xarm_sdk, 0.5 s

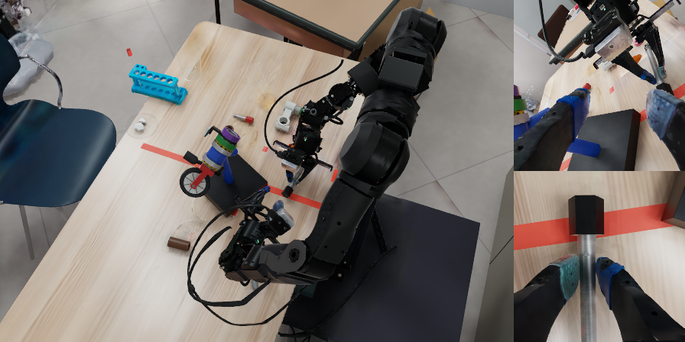R 185 -20 25, 6 49 -87, 99 -14 -1, 12. L 194 116 156, -3 -99 -11, -69 10 -71, 40. Camera -20 739 1240, 21 -52 -83, -93 -38 0
right.set_servo_cartesian([184.9, -20.2, 25.4, -179.6, -29.4, 81.7])
right.set_gripper_position(108)
left.set_servo_cartesian([194.1, 116.1, 156.2, -99.0, -43.7, -175.5])
left.set_gripper_position(370)

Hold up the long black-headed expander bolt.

right.set_servo_cartesian([169.7, -33.5, 106.1, -204.8, -36.8, 97.9])
right.set_gripper_position(0)
left.set_servo_cartesian([178.4, 42.1, 116.4, -100.6, -40.0, -178.6])
left.set_gripper_position(377)
